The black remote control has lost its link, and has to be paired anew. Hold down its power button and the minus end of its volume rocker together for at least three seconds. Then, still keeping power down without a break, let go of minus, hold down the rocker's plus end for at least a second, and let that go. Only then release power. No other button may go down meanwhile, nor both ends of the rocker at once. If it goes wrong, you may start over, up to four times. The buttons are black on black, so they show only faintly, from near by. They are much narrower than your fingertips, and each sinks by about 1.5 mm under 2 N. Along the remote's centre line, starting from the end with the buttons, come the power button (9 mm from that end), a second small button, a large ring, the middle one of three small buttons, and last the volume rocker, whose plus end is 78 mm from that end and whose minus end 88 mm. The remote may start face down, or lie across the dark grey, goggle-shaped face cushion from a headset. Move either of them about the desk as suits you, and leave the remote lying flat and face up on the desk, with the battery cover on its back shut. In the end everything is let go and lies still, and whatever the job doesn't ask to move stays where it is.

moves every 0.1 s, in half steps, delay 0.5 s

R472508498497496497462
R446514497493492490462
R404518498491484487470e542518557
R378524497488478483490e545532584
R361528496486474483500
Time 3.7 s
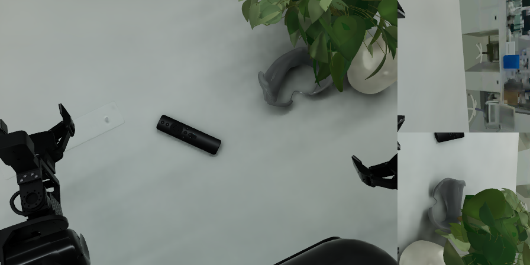C577 R578729301452561563580502560108e614665186 L419731316475531592597500526107e462692187

R358528503488476483500
R356528512487476485500
R358532517488476483500
R360536527489476482500
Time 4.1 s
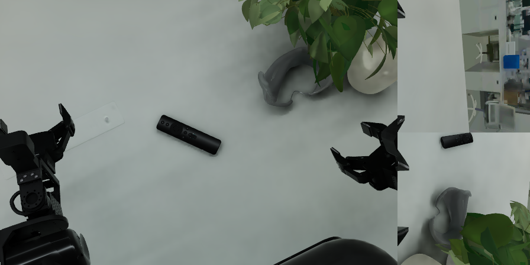C577 R566733300454570555576499565071e617668193 L419731316475531592597500526107e462692187

R363540530488476483500
R367540536488478483500
R370542535489478482500
R384536533490480482500
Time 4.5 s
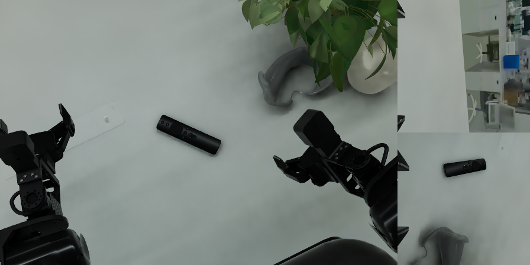C577 R543741299456580540566499575070e615680212 L419731316475531592597500526107e462692187

R402530528491482485500e402478600
R437518522493488490500e438478568
R467508520498494495500
R488504508
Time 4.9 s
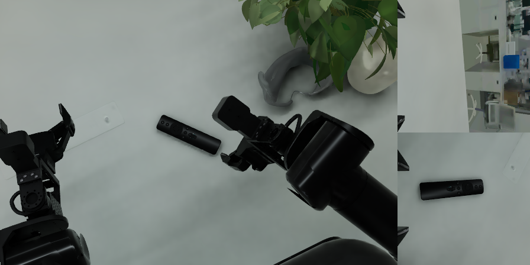C577 R514752303464590523552499586070e593689242 L419731316475531592597500526107e462692187

R496502500
hold
hold
hold
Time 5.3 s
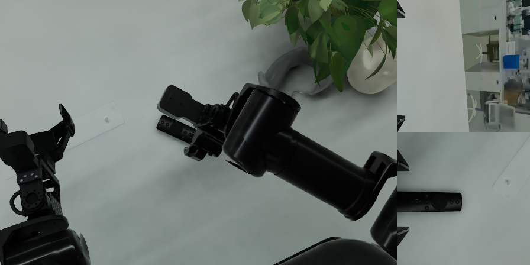C577 R498757307470594514543501590070e576687258 L419731316475531592597500526107e462692187

hold
R492524507498500495482
R487548514497502492482
R488556512497502492487
R491558509
R496542505
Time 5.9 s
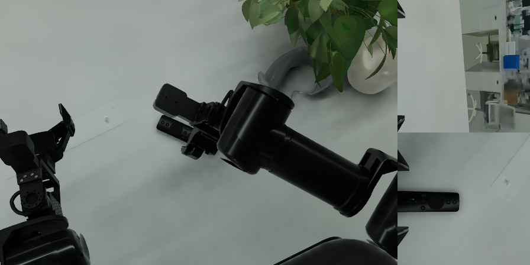C577 R497758308470595513542501591070e574686260 L419731316475531592597500526107e462692187

R501526503e496492518
R499510502500500500460e503492517
R506502507501500498460
R503500503501500498460
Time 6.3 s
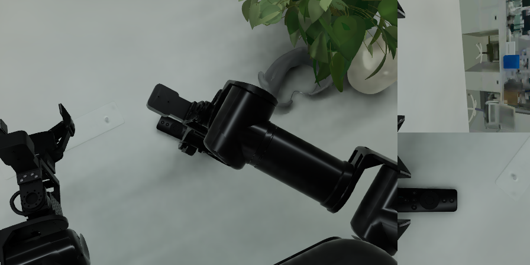C577 R494767310474596512543500590053e568685262 L419731316475531592597500526107e462692187

R502502501500500500465
R502502501500500500465
R502500501500500500465
R502480496
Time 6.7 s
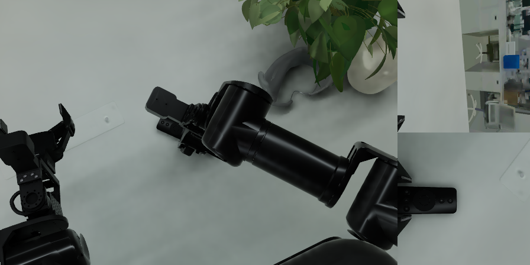C577 R493772310475596511543501590041e566684264 L419731316475531592597500526107e462692187

R501458494
R489444482
R483442470
R485460471
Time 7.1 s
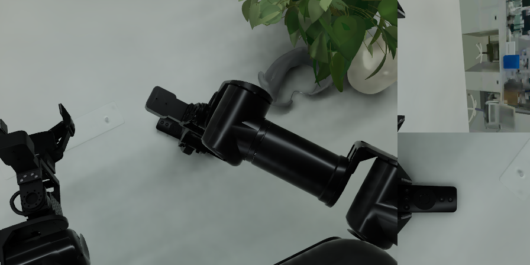C577 R493772311475596512543500590036e566684264 L419731316475531592597500526107e462692187

R486476483e506498507
R494490495e506496511
R499494506
R498496504
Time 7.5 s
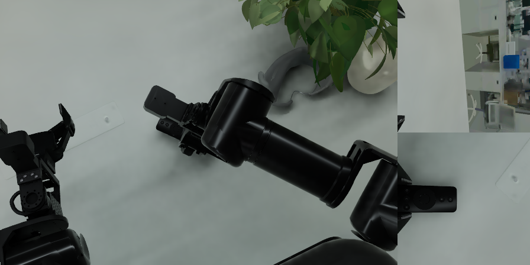C577 R494764308476596512543500590036e568684263 L419731316475531592597500526107e462692187

R497496501
R497496501
hold
hold
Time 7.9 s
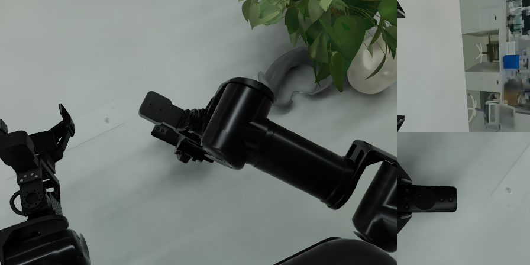C577 R492760304475596511543501590036e569685263 L419731316475531592597500526107e462692187

hold
R500500487507488503490
R497500472515476505490
R501506445520460505490 Le471494491
R498506431523448504490 Le463492490
R503508422514442498490
R501508421506442492490
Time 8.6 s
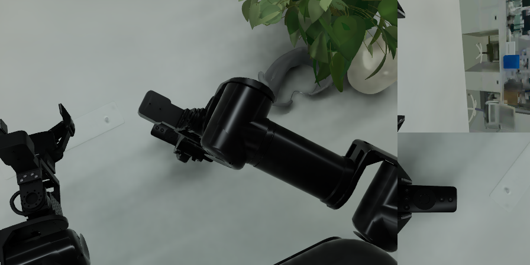C577 R491759305474596512541500591036e570685263 L419731316475531592597500526107e462691186

R498526446488452488490 L509508489495492491500
R499548460471460482490 L522514477490484482500e491498476
R502548495483480488490 L543520463485476471500e507500470
R499536508500492496490 L555528452478472466500
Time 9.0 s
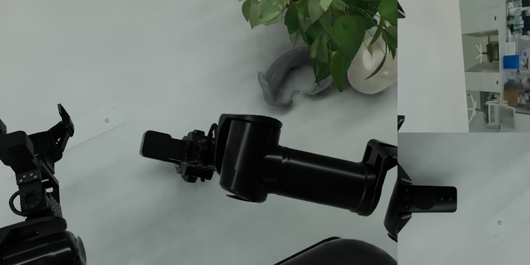C577 R491760294467593516513488598036e580684265 L419730316475531592597500526107e459691185

R502528501 L565528448476470461500
R501520498 L562528447476468461500e543504489
R500510500500500500516 L557526447478466461500e538502493
R501506498500502500516 L561528449476468461500
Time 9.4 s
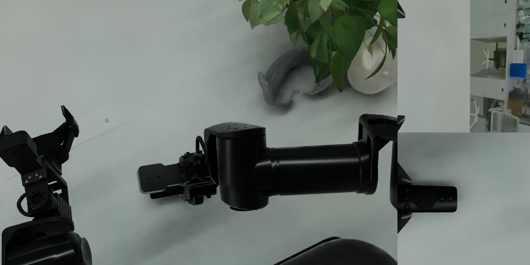C577 R491766282472596494481500598036e579679274 L421733313470538587593493535107e460691183

R500484496497510501514 L563530448476466461500
R502466495494520499505e507502499 L559528448476466461500e515500496
R501470494485546500500 L562530447476468461500e493500490
R502482495479568497500 L562532445475470462500
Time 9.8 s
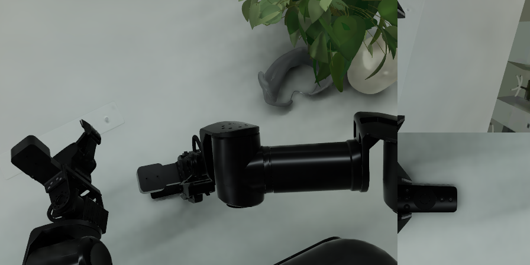C577 R491771283474596494478500598037e576679275 L433739302465561571577477559107e470692181

R505492485473578497500 L564536446474470460500
R504496482472582498500 L569536450473468457500e493500497
R506500481472582498500 L574536463474468460460e486502507
R508500477470582499500 L572538473474470462460
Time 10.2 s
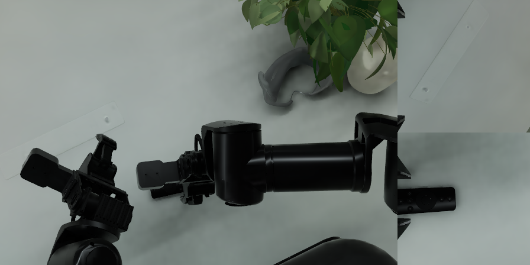C577 R491768282474596494485502599051e577679274 L443745293469580552554469578107e478692182

R508500477470584499460e504512453 L574540487473470459467
R516500490471590496460 L579538501474470460486e475500546
R518500489469588495460 L574532507478476466500
R521502483469580495479e531510455 L556530502478480470500
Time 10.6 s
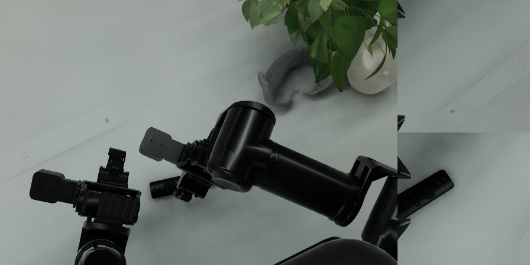C577 R492764283473596495543517589051e572687256 L457752281487595529518474595103e479692182

R516508483480548495494 L538520500485486480500e474498528
R508506486490520498500 L527510499492496490500
R501502494496508500500e512500499 L510508492494502495500
R502502496e513500506 L505506489495502498500
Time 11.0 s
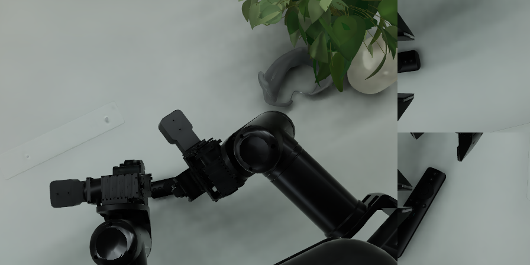C577 R491763281469595495576527559021e570690246 L469759280508599514491487599067e478693188

R503504497 L502502490
L503502488
L505502489
L505502489
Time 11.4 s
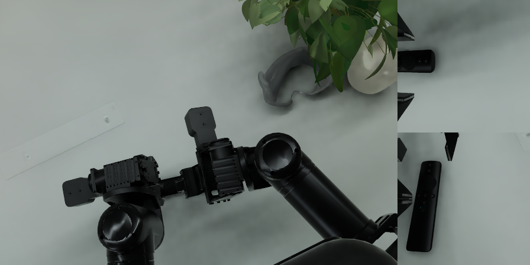C577 R493763279469595493593531521000e574691239 L477763282521598507478497598066e475692194

L501502492
L500502496
hold
hold
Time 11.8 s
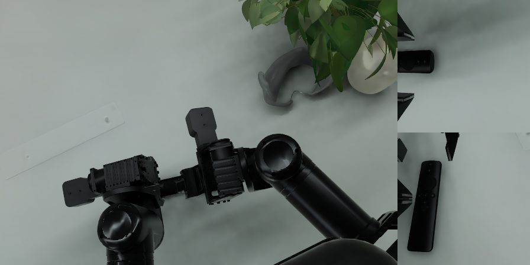C577 R493763279469595493593531520000e575691240 L477763282521598507478498598066e475692194

hold
R499504508 L501506498500500500460
R498506514 L501512498500500500460
R498508523 L502516496500500500460
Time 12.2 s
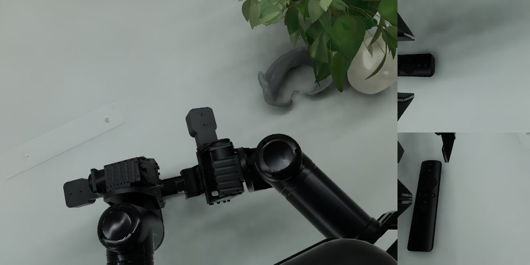C577 R494763278469595493593531520000e575691240 L478763281522597505479499598066e475692194

R497510527e512494545 L502516496500500500464e464498501
R497510521e518492548 L502514496498502499475e455498502
R502512514 L496510498498504504491
R498508504 L501506503
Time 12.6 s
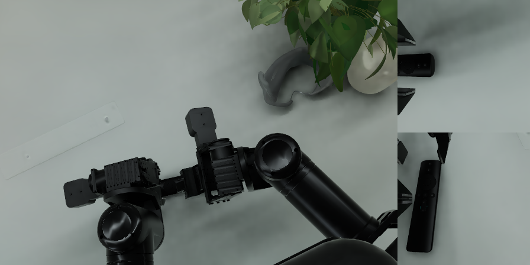C577 R493764279469595493593531520000e575691241 L478764280522597505479499598045e474692194

R499506502 L500506500
R499506502e519494526 L500506500e465496504
R501506503e523492532 L500506500e458494505
R505508502 L496506500
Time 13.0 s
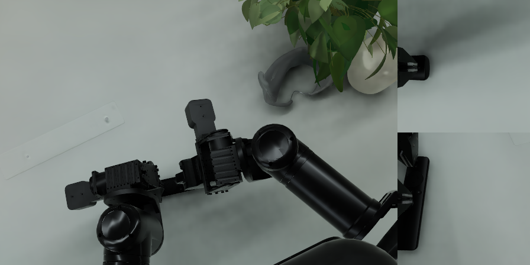C577 R493766283469595493593531519000e577690248 L478767280522597505479500598000e469692194

R500506500 L501506503
R500504500 L500508500
R499504502e511494518 L500506500e469494506
R503508497e515494520 L502506495e461492504
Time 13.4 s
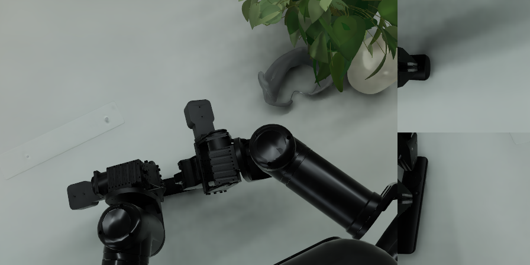C577 R492767283469595493593532518000e578690250 L479768280523597505478500598000e467692195

R509510495 L500508491
R508508497 L501508492
R508506497 L501506494
R508506497 L501506494
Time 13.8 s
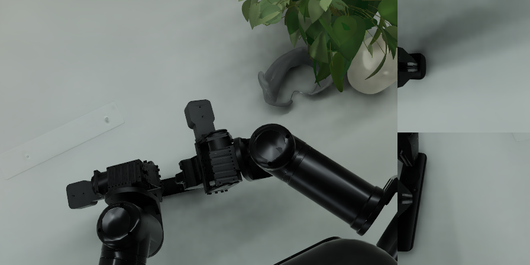C577 R492768284469595493593532519000e579689253 L478769280522597505479500598000e463691195

R508506497 L501506494
R508506497 L501506494
R508506497 L500506491
R506506496 L500506491
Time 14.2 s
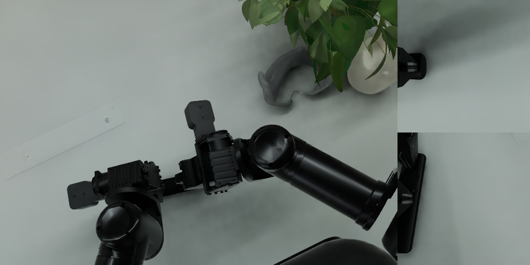C577 R492768284468595493593532519000e581688255 L478769280522597506479499598000e459690196

R506506496 L501508494
R506506496 L501508494
R508506497 L501506494
R506506496 L501506494
R506506496 L501506494
R508506497 L501506494
R506506496 L501506494
R506506496 L501506494
R506506496 L501506494
R506506496 L501506494
R508506497 L501506494
R508506497 L501506494
R506506496 L501506494
R506506496 L501506494
R508506497 L501506494
R506506496 L501506494
R506506496 L501506494
R506506496 L501506494
R506506496 L501506494
R506506496 L501506494
R506506496 L501506494
R506506496 L501506494
R506506496 L501506494
R506506496 L501506494
R506506496 L501506494
R506506496 L501506494
R506506496 L501506494
R506506496 L501506494
R506506496 L501506494
R503502499 L501506494
R500500500 L501506494
R500496500 L501506494
R500490500 L501506494
R496488500e510494516 L501506494
R494490499e509492519 L501506494
R488494503 L501506494
R479496502 L501506494
R484496501 L501506494
R491496500 L501506494
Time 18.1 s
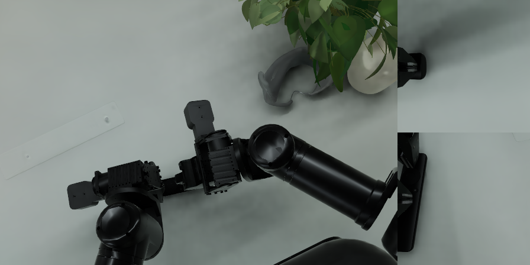C577 R493768283470595493593531520000e581688255 L478769280522597506480499598000e459690196

R496496500 L501506494
R496498500 L501506494
R496500500 L501506494
R497502501 L501506494
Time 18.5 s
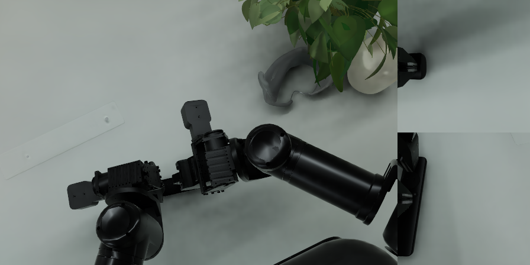C577 R491767283470595493593531520000e581687258 L478769280522597506480499598000e459690196

R499506502e504494515 L501506494
R499506502e505492518 L501506494
R501506503 L501506494
R500504500 L501506494
R503506499 L501506494
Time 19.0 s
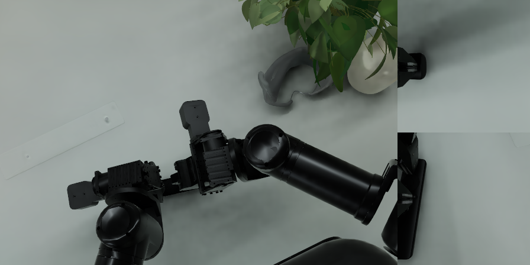C577 R490767283470595493593531520000e580687258 L478769280522597506480499598000e459690196

R504508495 L501506494
R504506495 L501506494
R503506497e507496508 L501506494
R503506497e505496509 L501506494
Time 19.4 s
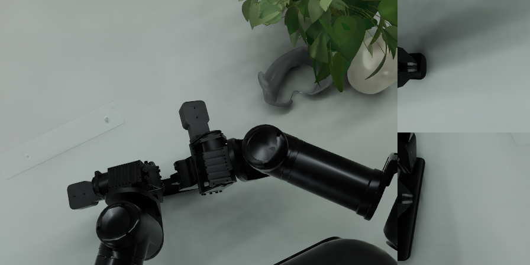C577 R490768283470595493593531520000e581686260 L478769280522597506480499598000e459690196

R503506497 L501506494
R503506497 L501506494
R503506497 L501506494
R503506497 L501506494
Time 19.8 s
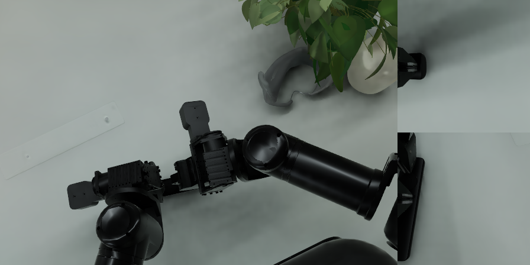C577 R490769283469595493593532520000e581686260 L478769280522597506480499598000e459690196

R503506497 L501506494
R503506497 L501506494
R503506497 L501506494
R503506497 L501506494
R503506497 L501506494
R504506495 L501506494
R503502499 L501506494
R499500502 L501506494
R500496500 L501506494
R500492500 L501506494e477494503
R504466502500500500540 L500504496e473492507
R508446501500500500540 L500500500
R525434507501500503540 L500496500
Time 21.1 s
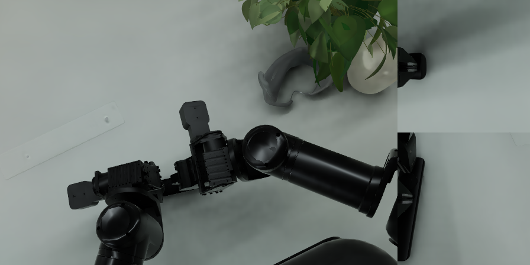C577 R490769283469595493593532520000e581686261 L478769280522597506480499598000e458690196

R540432509499500502538e558490509 L500490500
R535454509500502500525e544490509 L496466500500500500540e472492498
R518472508502500501513 L493444501503500499540e462488496
R506488501 L473432501504502502540
